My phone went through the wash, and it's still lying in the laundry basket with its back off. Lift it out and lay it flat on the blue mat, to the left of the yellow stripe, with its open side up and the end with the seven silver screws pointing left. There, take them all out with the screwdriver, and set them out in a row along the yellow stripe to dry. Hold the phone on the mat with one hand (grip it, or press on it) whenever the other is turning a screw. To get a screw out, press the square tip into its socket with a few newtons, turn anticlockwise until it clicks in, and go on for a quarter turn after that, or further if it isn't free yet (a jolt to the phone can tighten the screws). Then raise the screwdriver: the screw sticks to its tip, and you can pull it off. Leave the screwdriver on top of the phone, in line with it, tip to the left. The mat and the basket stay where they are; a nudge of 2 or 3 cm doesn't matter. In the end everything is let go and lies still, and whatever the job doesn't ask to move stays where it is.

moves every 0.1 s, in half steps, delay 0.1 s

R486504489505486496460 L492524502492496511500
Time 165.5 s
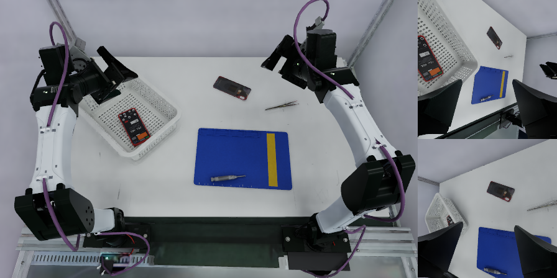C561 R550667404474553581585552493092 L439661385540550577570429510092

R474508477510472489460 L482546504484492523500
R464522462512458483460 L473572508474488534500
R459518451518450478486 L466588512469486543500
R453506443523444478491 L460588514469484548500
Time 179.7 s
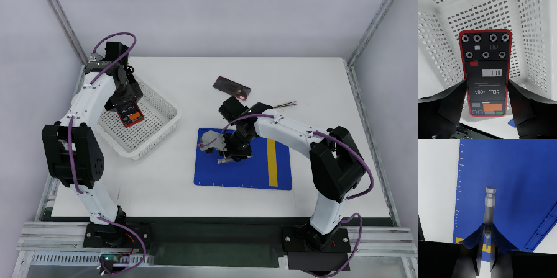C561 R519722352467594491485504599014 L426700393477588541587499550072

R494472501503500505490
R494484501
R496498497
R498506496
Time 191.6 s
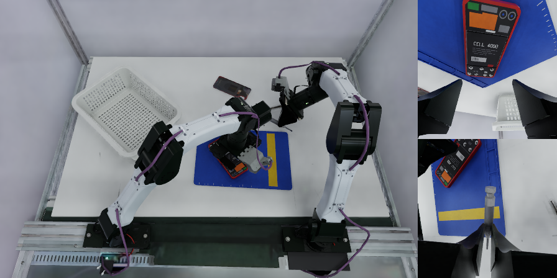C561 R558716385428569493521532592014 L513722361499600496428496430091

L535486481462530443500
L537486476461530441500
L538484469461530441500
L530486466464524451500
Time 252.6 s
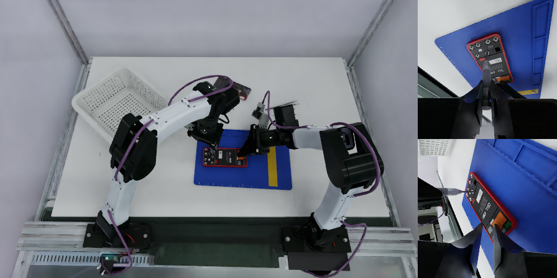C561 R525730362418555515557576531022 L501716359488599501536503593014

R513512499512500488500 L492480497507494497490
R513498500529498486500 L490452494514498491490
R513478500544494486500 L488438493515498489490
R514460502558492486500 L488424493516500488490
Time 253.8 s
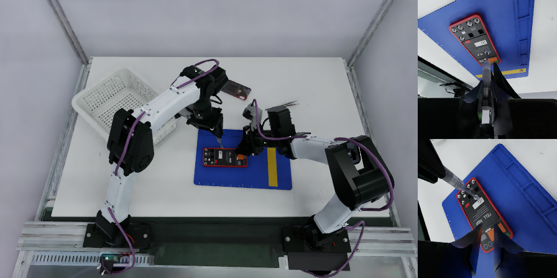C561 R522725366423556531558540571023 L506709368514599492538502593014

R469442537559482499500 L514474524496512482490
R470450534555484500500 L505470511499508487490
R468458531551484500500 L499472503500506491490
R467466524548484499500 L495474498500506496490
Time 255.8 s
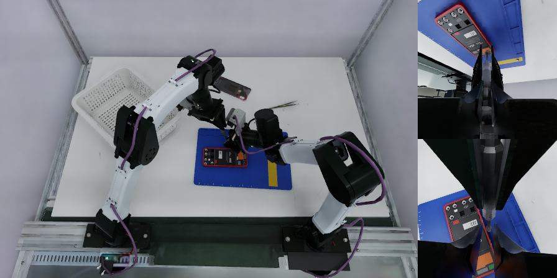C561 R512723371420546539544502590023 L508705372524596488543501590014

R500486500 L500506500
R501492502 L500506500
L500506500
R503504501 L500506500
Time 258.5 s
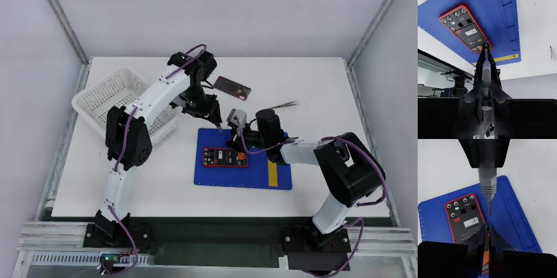C561 R514725370421548538545504589009 L504700372525596492539497592014

R574502512488520470500 L498508459525498526490
R569486516492520473500 L497512451521500526490
R576482520491522471500 L487516440518502529490
R587482521489526468500 L484514437521500530490
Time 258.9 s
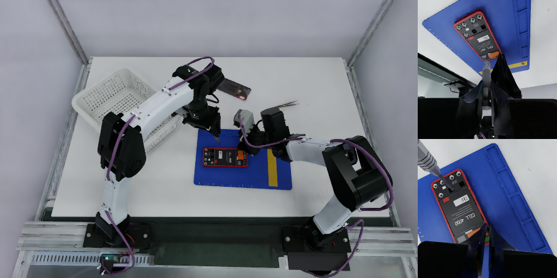C561 R525728370432562539553505585009 L503704363513599498541496591014

R597486518486526465500 L483512441525498530490
R582488514488522470500 L485506463525496526490
R586488513487524468500 L489498490523510516490
R589488511486524467500 L492492511520526510490
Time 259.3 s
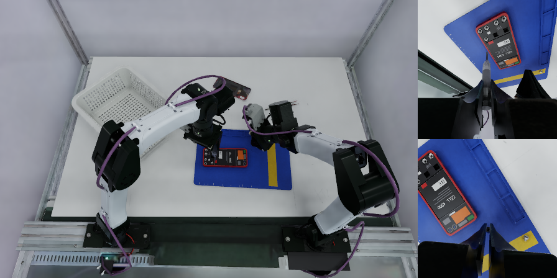C561 R537727373447574542563502577009 L502707352500600503545497589014

R577484513489520472500 L492492515514528507490
R581488517488522470500 L493492512515560508490
R579500514484522470500 L494490510515588508490
R560512514484516476500 L494490511518612509490
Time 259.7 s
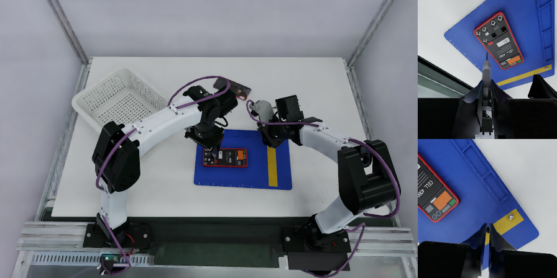C561 R548727374461582541571498571009 L502707352499600508558494581014

R537528513483510484500 L498490514518626509490
R514538507485506492500 L501490517519632509490
R500536509488504497500 L504490518519636509490
R493522514493504499500 L506496517519638509490
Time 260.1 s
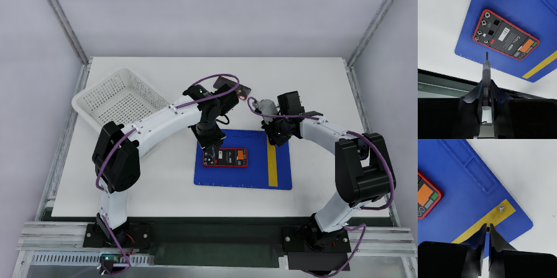C561 R553731375469588536574499567009 L500706351503599511591493540014

R490514520 L507498514518640509490
R490512520498502501500 L510500513517640508490
R493514519496504502500 L516500510515642508490
R493510519 L519500511514642507490
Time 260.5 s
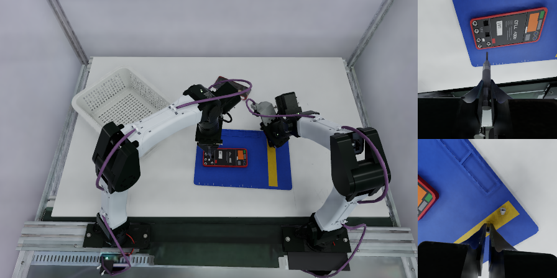C561 R553734375469590533574501568009 L499706352508599513598495480014

R494508516 L519500511514642507490
R495508509498502501510 L519502513514640507490
R496506506498502501510 L519502511513640505490
R495504504498502501509 L520502510513640505490
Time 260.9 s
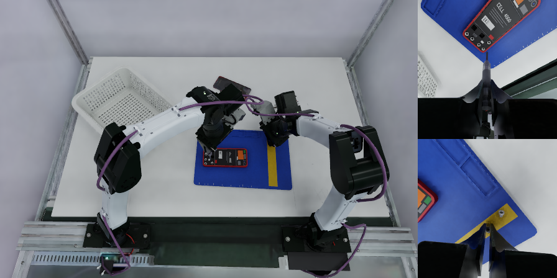C561 R553734376469589533574501568013 L499706352512599510567499426014

R499502503 L520502510513642505490
R500492500503504501500 L519502507513642505490
R500484500505504502500 L518502505511642506490
R500462500512504503500 L515504499509624505490
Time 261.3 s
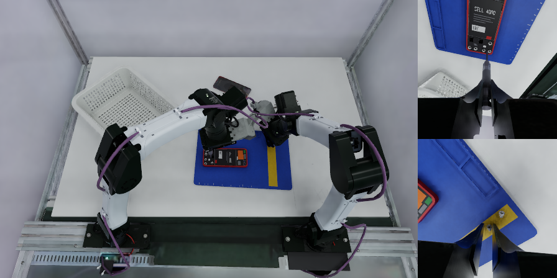C561 R553734376469589532574501568018 L500706354515599506511504401014

R499442498518502505500 L512502497507606506490
R488442488510508517505 L507518492499572507490
R475452481498514529505 L504528489495546509490
R465472468485518543500 L503540488489526510490
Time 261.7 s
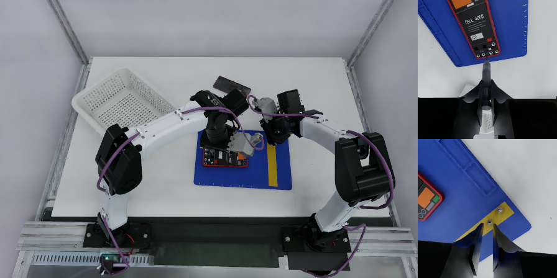C561 R552728376466586538574499567021 L501706355515599502467507406014

R457488456475518550500 L502554486486516513490
R454486453475520554500 L502550486488512512490
R447474458476520558500 L501538488489510510490
R442464466480520560500 L501520488494508505490
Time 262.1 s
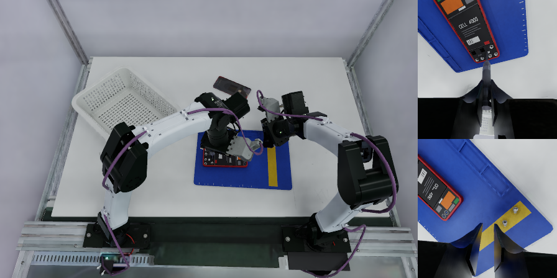C561 R548727371453582532578521559023 L501711355512599498461503408014

R442458474481520562500 L504512489495506503490
R443458474482518561500 L504512489495506503490
R445460473480518560500 L504512489495506503490
R446460470482516560500 L504512489495506503490
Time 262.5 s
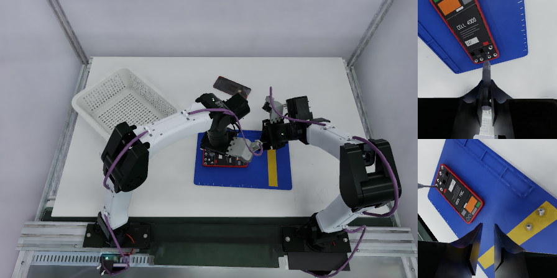C561 R541725367437572530575546547023 L501711354512599498460502408014

R447456472482516560500 L503510492497504504490
R447468472482510551500 L504506494
R450476477486504540500
R458480486490500527500
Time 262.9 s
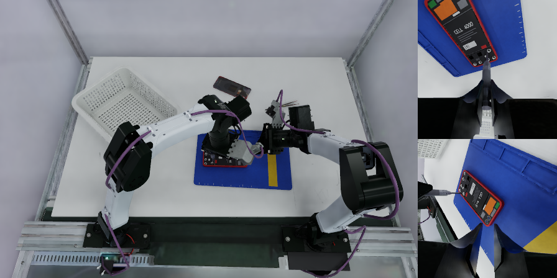C561 R536724362425560528566567535023 L502713353511599496458501409014

R462490494493496519500
R463500496494490510500 L497498504
R463506497494490507500 L497498504
R471502500495492504500
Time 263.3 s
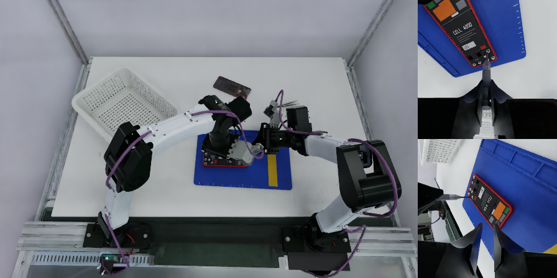C561 R532724361421555526561572533023 L502713353510599496458500409014

R476494505500492504500
R480492509502494504500
R481498507500492500500
R478504501497492499500
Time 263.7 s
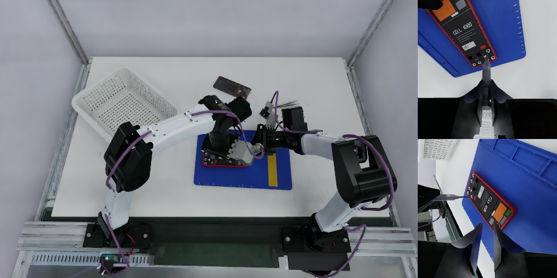C561 R530725361420556523561573533023 L502713353510599496458500409014

R480504500499492498500
R487502500
R492500502
R495498503
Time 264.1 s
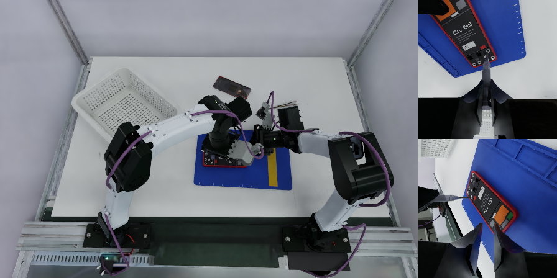C561 R528726361420557521560573533023 L502713353510599496458500409014

R495496503
R495498503
R495498503
R495498503
R496498502
hold
